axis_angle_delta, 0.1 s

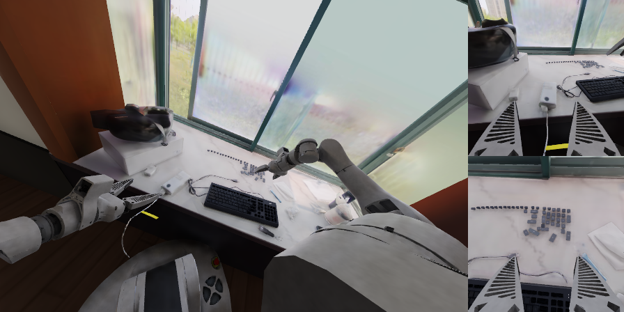R 408 -570 149, 39 -14 -91, -48 -87 -7, 119. L 432 46 146, 61 -64 -47, -71 -71 5, 119. Base. Head -29 44. Camera 51 -3 653, 63 -51 -59, -40 -86 31

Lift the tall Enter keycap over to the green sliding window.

right position: 0.7 -1.7 -2.7; rotation: 0.19 0.96 -0.21 7.2
left position: 1.3 -1.5 -0.3; rotation: 0.42 -0.12 -0.90 4.9
base: 0.0 0.0 0.0
